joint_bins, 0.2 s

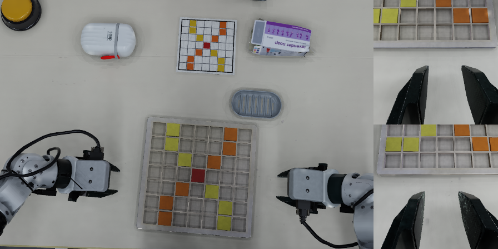R joints 7 -49 -12 -29 3 22 85, 171 -158 64, 6 68 -73, 100 -9 0, 35. L joints -43 93 -68 -12 -39 -13 -52, 185 155 62, -7 -66 -75, -100 9 1, 33. Camera 141 3 864, 18 2 -98, -1 -100 -2

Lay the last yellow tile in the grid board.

done
